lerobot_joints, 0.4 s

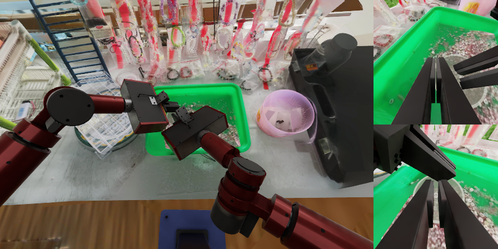R joints 136 -122 23 25 -8 -28 -129, 522 68 56, 66 47 -59, 58 -82 -1, 5. L joints -117 -103 117 -63 -37 51 47, 559 84 55, 34 -72 -60, -91 -42 0, 1. Camera 305 37 479, 41 1 -91, 1 -100 0
{"right_j1.pos": 136.0, "right_j2.pos": -122.3, "right_j3.pos": 22.7, "right_j4.pos": 24.9, "right_j5.pos": -8.0, "right_j6.pos": -28.3, "right_j7.pos": -129.0, "right_grip.pos": 7, "left_j1.pos": -116.7, "left_j2.pos": -103.4, "left_j3.pos": 117.3, "left_j4.pos": -63.3, "left_j5.pos": -36.7, "left_j6.pos": 51.2, "left_j7.pos": 46.6, "left_grip.pos": 2}

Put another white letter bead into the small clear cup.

{"right_j1.pos": 137.1, "right_j2.pos": -121.1, "right_j3.pos": 16.3, "right_j4.pos": 24.9, "right_j5.pos": -4.3, "right_j6.pos": -28.0, "right_j7.pos": -125.7, "right_grip.pos": 26, "left_j1.pos": -116.7, "left_j2.pos": -103.4, "left_j3.pos": 117.3, "left_j4.pos": -63.3, "left_j5.pos": -36.7, "left_j6.pos": 51.2, "left_j7.pos": 46.6, "left_grip.pos": 0}
